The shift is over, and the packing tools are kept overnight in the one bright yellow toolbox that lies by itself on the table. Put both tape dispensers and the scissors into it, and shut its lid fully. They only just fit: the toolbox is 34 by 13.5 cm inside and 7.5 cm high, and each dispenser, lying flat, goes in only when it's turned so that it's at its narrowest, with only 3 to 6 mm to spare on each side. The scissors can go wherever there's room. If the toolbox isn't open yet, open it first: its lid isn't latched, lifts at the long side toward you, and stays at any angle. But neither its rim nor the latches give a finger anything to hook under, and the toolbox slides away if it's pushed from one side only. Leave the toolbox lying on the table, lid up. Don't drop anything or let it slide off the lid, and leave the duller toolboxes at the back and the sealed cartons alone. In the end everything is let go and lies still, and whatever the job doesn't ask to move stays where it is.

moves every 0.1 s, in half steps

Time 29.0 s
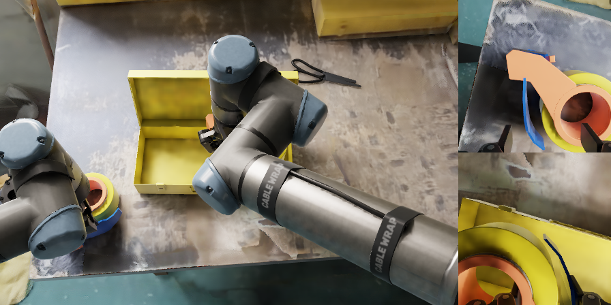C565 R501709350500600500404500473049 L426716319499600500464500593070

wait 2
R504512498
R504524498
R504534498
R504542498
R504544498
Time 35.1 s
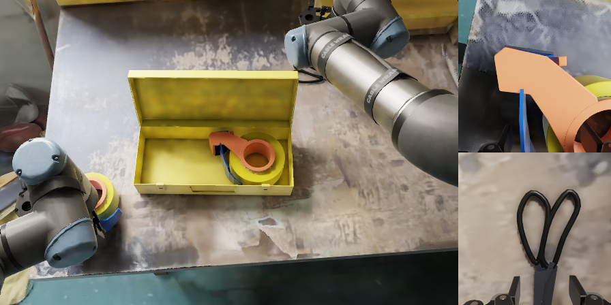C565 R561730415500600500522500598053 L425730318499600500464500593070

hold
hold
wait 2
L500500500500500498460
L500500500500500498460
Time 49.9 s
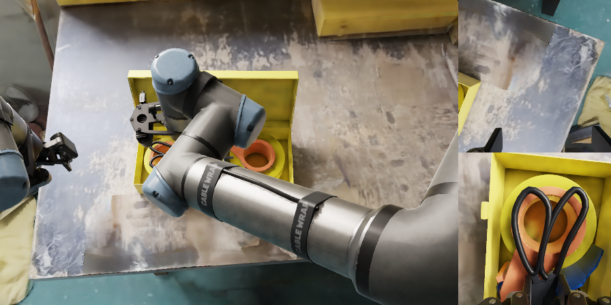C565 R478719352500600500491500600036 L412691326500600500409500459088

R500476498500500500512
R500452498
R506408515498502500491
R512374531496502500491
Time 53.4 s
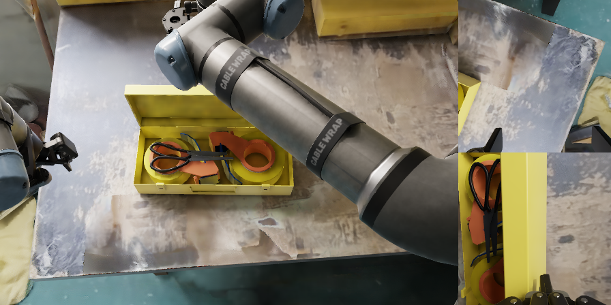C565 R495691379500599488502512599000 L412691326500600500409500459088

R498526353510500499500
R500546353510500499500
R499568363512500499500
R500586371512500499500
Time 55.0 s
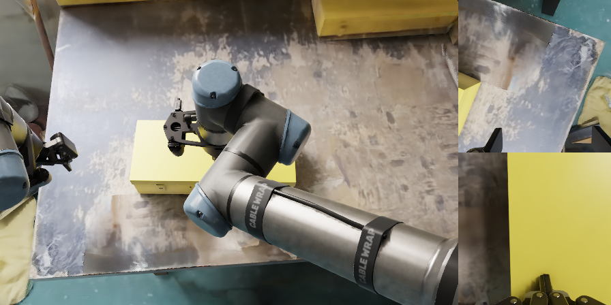C565 R494716343500600500502500600000 L412691326500600500409500459088

R500506498
R500506498
R500504500
R500504500
hold
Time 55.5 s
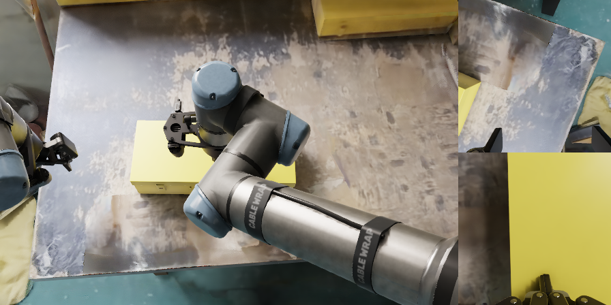C565 R494716343500600500502500600000 L412691326500600500409500459088

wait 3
R502478500
R502454500
R526430501500500500515
R549410504502500502515
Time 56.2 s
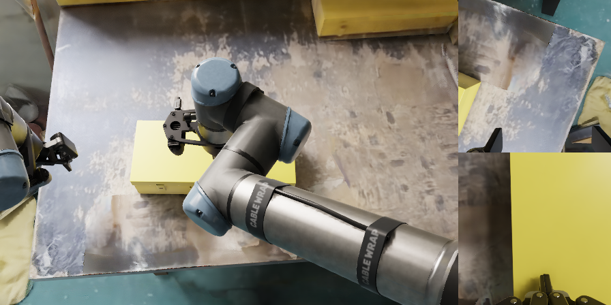C565 R495713343501600499502501600000 L412691326500600500409500459088

R595406506502500502535
R636408507502500502535
R670418507500500502540
R694428508500500500540
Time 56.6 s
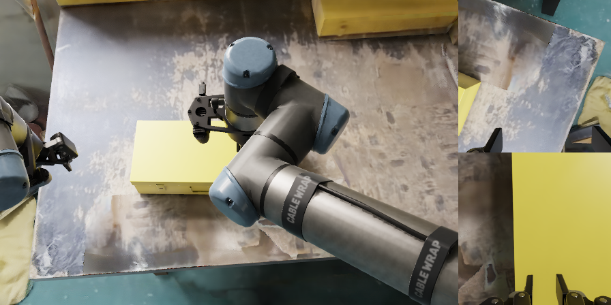C565 R509702344500600500502500600031 L412691326500600500409500459088

R707438509500500500540
R713444508500500500540
R715452510500500500540
R717458510500500500534
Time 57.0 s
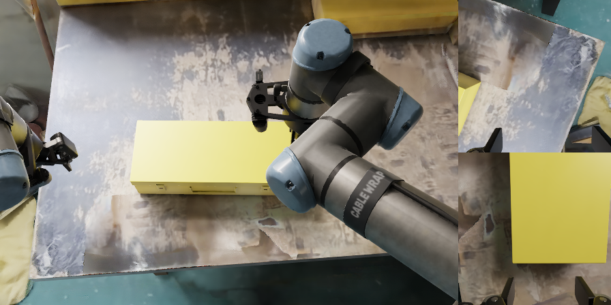C565 R535695346500600500502500600068 L412691326500600500409500459088

R715466512500500500524
R713470512500500500515
R687478509500500500505
R662482508
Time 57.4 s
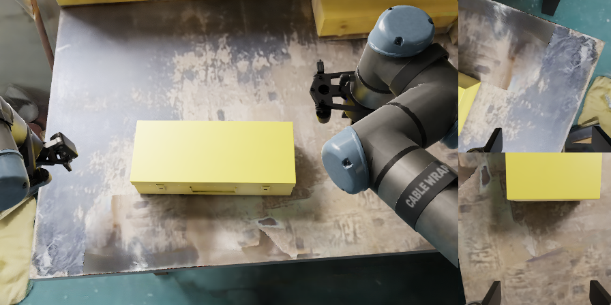C565 R559692348500600500502500600087 L412691326500600500409500459088

R611488504
R571492501
R538494499
R520496500
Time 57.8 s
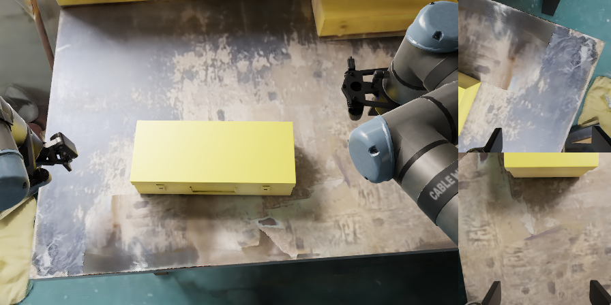C565 R570691348500600500502500600087 L412691326500600500409500459088

R510496499
R506496499
hold
hold
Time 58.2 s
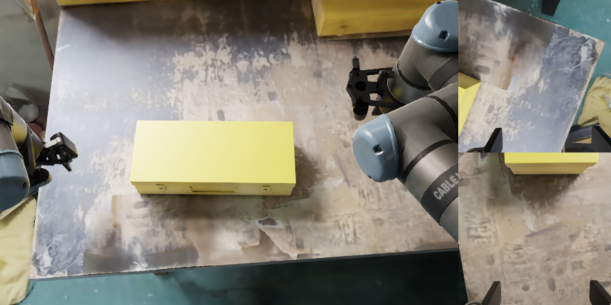C565 R571691348500600500502500600087 L412691326500600500409500459088

hold
R496500500
R496500500
R496500500
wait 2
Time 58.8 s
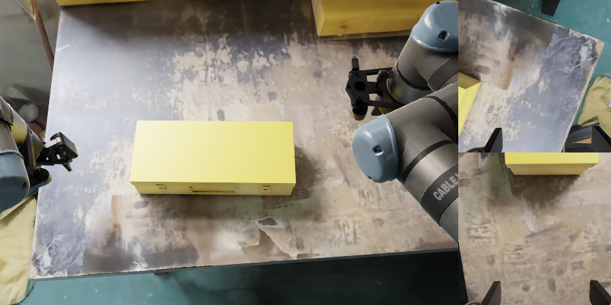C565 R571690348500600500502500600087 L412691326500600500409500459088

hold
hold
hold
hold
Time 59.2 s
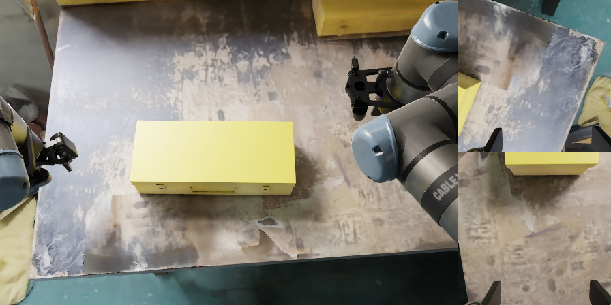C565 R571690348500600500502500600087 L412691326500600500409500459088

hold
hold
hold
hold
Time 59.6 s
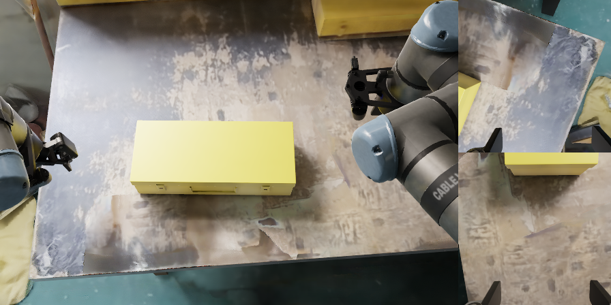C565 R571690348500600500502500600087 L412691326500600500409500459088

hold
hold
hold
hold
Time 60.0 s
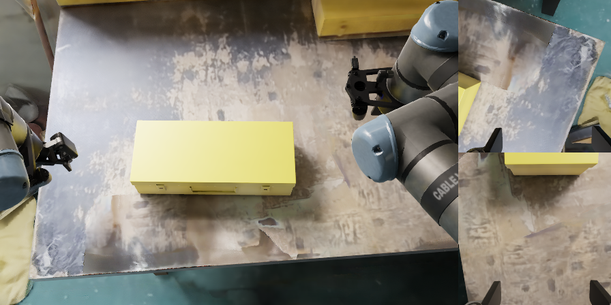C565 R571690348500600500502500600087 L412691326500600500409500459088

done
